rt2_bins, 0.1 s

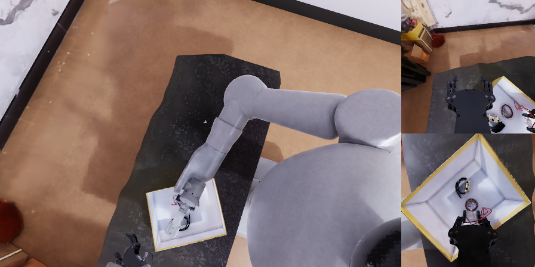R 300 130 126, 6 38 -92, 99 -14 1, 31. L 458 324 228, 80 -11 -59, -15 -99 -2, 69. Camera 287 -37 1021, 6 -17 -98, -94 -35 0

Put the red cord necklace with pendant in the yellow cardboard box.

0 128 130 113 127 128 128 255 128 128 128 128 128 128 0
